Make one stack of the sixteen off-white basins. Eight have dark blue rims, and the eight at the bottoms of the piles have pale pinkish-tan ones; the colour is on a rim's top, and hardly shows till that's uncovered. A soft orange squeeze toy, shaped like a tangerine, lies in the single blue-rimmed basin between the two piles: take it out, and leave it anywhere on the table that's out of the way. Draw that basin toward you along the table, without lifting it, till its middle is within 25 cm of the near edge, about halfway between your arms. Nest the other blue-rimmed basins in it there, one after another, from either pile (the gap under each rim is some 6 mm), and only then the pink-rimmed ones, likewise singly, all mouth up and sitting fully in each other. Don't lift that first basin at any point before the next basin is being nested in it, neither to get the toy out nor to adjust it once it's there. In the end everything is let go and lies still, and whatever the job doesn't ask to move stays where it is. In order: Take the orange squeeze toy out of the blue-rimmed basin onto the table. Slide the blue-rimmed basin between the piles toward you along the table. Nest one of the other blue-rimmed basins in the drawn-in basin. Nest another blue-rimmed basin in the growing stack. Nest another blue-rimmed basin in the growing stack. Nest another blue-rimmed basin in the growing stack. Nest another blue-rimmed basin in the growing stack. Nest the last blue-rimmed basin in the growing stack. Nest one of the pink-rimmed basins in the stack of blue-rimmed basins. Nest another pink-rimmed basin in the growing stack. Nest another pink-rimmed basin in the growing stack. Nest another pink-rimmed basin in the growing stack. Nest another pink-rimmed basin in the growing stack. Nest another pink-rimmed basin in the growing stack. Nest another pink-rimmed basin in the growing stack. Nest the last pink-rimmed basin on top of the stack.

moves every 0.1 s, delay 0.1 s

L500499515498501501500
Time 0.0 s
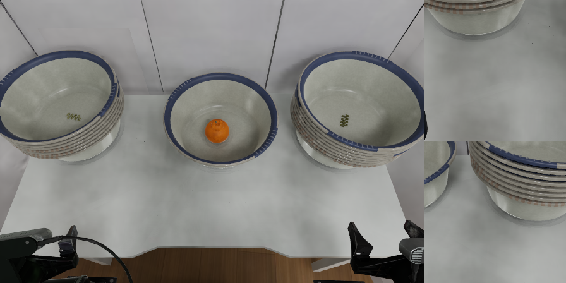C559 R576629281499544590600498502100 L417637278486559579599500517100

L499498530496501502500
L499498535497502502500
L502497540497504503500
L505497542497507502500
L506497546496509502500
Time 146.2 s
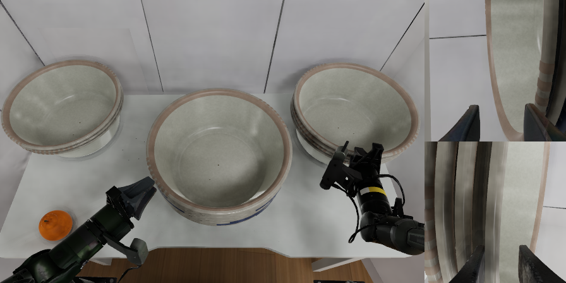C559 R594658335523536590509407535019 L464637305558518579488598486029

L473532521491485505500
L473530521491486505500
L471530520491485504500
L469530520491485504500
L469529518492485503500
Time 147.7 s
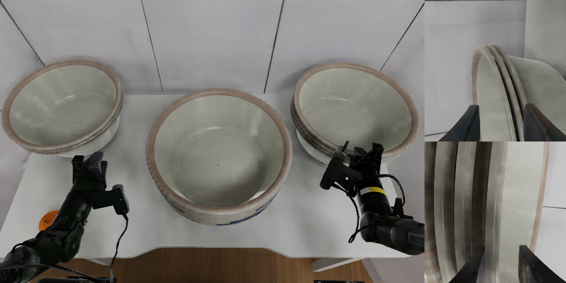C559 R594658335523536590509407535019 L424653329498528596500596472029

R500500500500500500481 L461522500496485500500
R500500500500500500494 L464522499496487500500
R500499500500500500494 L461522497496486500500
R500499500500500500494 L459522495496485499500
L463520495496487499500
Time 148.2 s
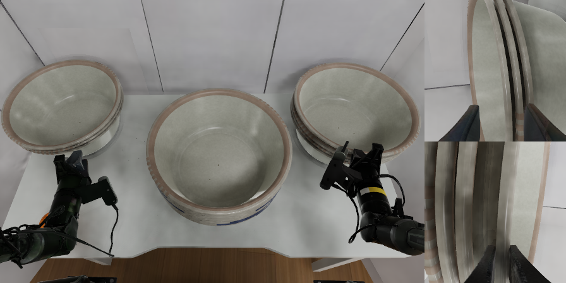C559 R594658335523537590509407536007 L410656331481527594505596474029

R500489500502500499494 L469518503496490499500
R500479500505500498494 L474516512497492499500
R500466500508500498494 L483514514497496499500
R501455501511500497494 L491513511496498498500
R501454501511500497494 L496513506495499498500
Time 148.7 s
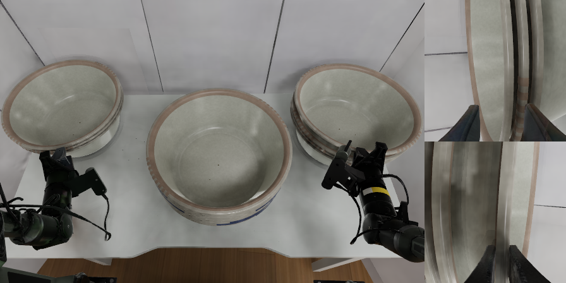C559 R593653334523534591508406533007 L398658336469524592508597477029

R501449504511500497494 L499514504494500498500
R501443505510500497494 L500516503493500498500
R502442506509500497494 L500517502493500498500
R501455505507500498494 L500518499493500498500
R501461504506500498494 L501518498493500498500
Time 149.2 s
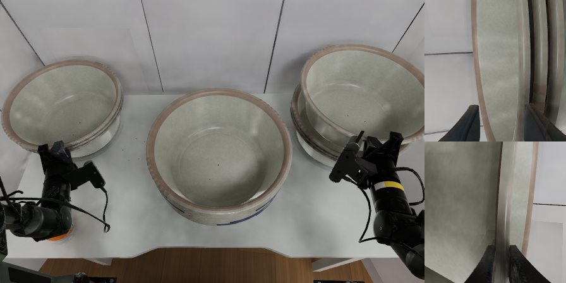C559 R593638334523528593507404527007 L396657340469523592507597478029

R501463504505500498494 L501517497493500498500
R501463504505500498494 L501516497493500498500
R501463504506500498494 L501516497493500498500
R501465504507500498494 L501517496493500498500
R501468504507500498494 L502517496493500498500
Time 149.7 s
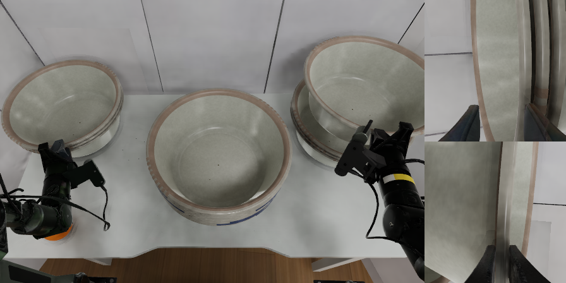C559 R593631334523529593507404528007 L396657341469523592507597478029

R501470504506500498494 L502517496493500498500
R501470504506500498494 L501516496493500498500
R501470504506500498494 L501514497494500498500
R501473504507500498494 L501509498496500499500
R501476504507500498494 L500505500
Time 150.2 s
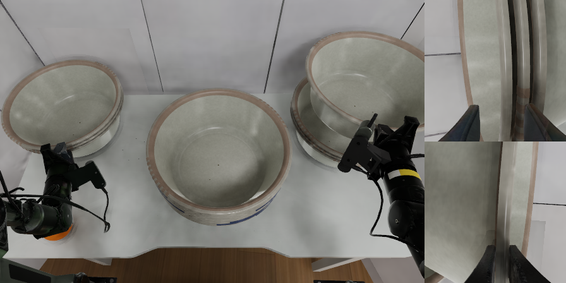C559 R593627334523529593507404528007 L396661340469528591509596473029

R501477503507500498494 L499501502
R501478503507500498494 L499500502
R501478504507500498494 L500499502
R501478504507500498494
R501480503506500498494
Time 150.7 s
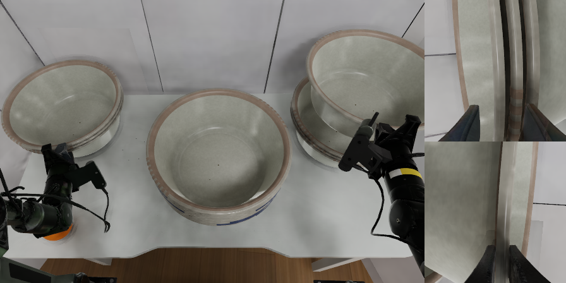C559 R593625334523528593507404527007 L396662340469530590509596472029

R501485502505500498494
R501491501503500499494
R500497501
hold
hold
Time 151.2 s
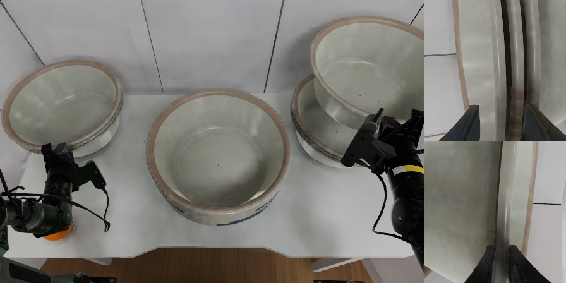C559 R593621335524523594505403523007 L396662341469529590509596472029

hold
R487493498500496500494 L500500501500500500489
R475485497499492500494 L500500502500500500489
R473483496499492501494 L500500502500500500495
R468484495498490501494
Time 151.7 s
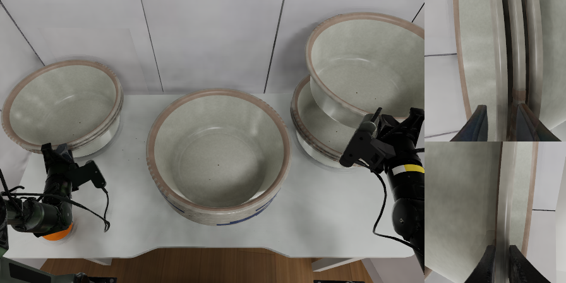C559 R590617334520522595504403522007 L396661341469529591509596472019

R465486493496489500494 L499501501
R460486491495487500494 L499501502
R472492493496491500494
R471493492497490500494
R467493490497489500494 L499500501
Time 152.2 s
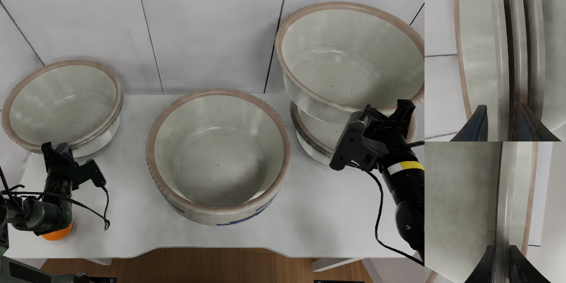C559 R576609332505523597501403523007 L396661342469529591509596472019

R461491487496486500494 L499500502
R471494490497490500494
R471496488497489499494 L499500502
R467497485497488500494 L499501502
R461496482497485499494 L499500502
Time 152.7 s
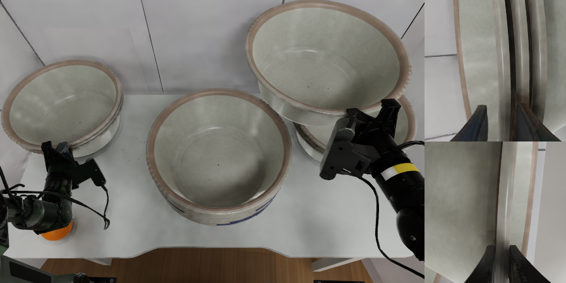C559 R562605327488525596496403524007 L396662342469529590509596472019

R459497479497484500494 L499500502
R460499478497484499494 L499500502
R463501478497485499494 L499500502
R465503476498484499494 L499500502
R466504474498484499494 L499500502
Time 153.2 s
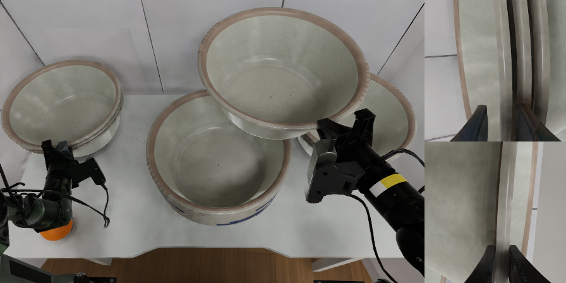C559 R547602319468525591492403524007 L395662343469529590509596472019

R468505475498485499494 L499500502
R468511472497484499494 L499499502
R469517470497484499494 L499499502
R473520471497485498494 L499498501
R480532478497488498494 L499498501
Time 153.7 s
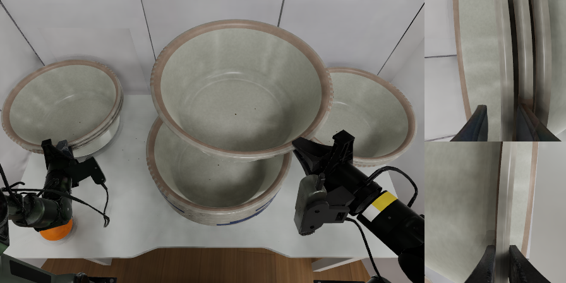C559 R533602308448524582488403520007 L395662344469529590509596472019

R487541485498492497494 L499498501
R490547488499494498494 L499498501
R494549492499496498494 L499497502
R497548496 L499497502
R499542499 L499497502
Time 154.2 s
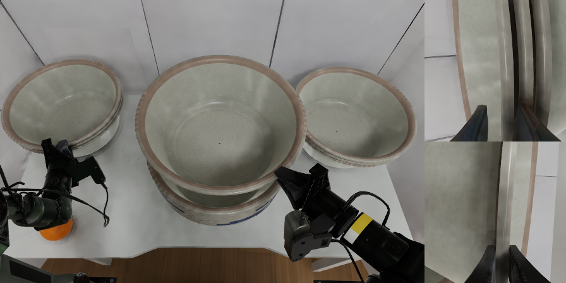C559 R528620302440527575483404521007 L395661344469530590509595472019

R499537499 L499497502
R498532500 L499497502
R498529500 L499497502
R498523500 L499497502
R499522499 L499497502
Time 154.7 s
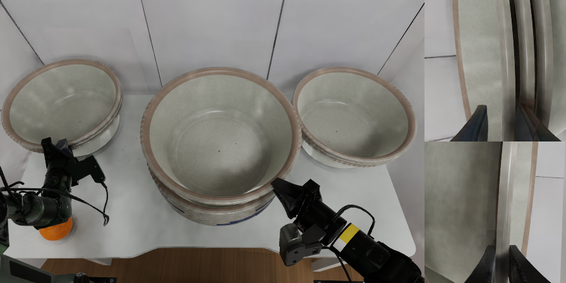C559 R529629301439523576485403518007 L395661345469530590509595471019

R499521499 L499498502
R499520499 L499498502
R499520499498499498494 L499498501
R499519499497499498494 L499499501
R499519499497499498494
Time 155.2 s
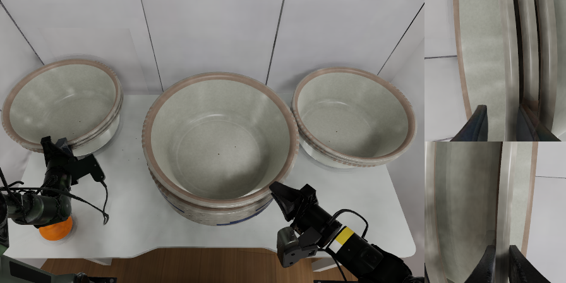C559 R529633301439523576485403518007 L395661345469530590509595471019

R499516499498499498494
R500514499 L500499502
R500511500 L499499503
R500511500498500498494 L499499503
R500511500497500498494 L499499503
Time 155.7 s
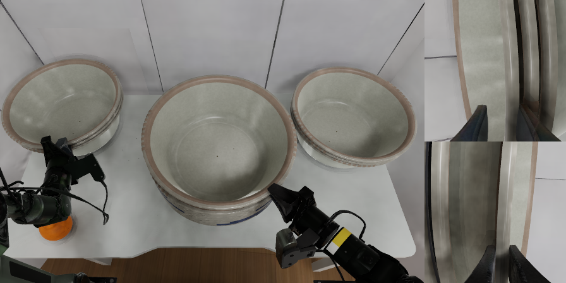C559 R528635301438523575486403517007 L395661345469530590509595471019

R500511499497500498494 L500499502
R501509499498500498494 L500499502
R501507499 L499499502
R500504500 L499499502
hold
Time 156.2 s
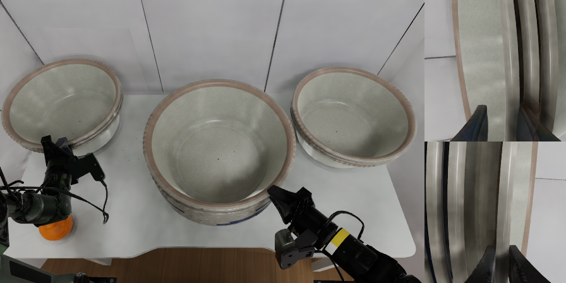C559 R528637301439525575484403519007 L395661346469530590509595471019

hold
hold
hold
hold
R500501500
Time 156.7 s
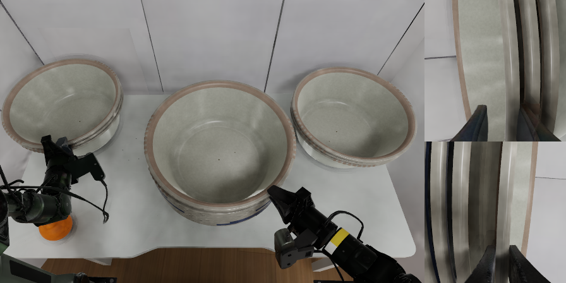C559 R529638301439526575483403519007 L395661346469530590509595471019

R500503500
R500503500
R500503500
R500502500
hold
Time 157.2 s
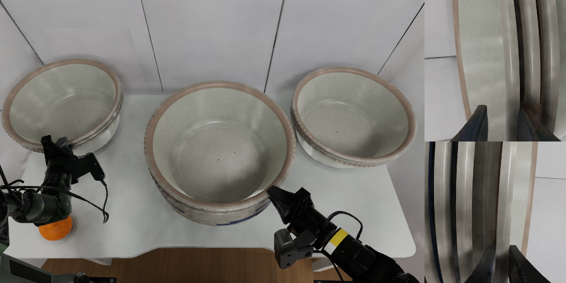C559 R529638301439525575484403519007 L395661346469530590509595471019

R500501500500500500514
R500502500500500500514
R501503498499500499510
R502508497497500498500
R512508490497501497510
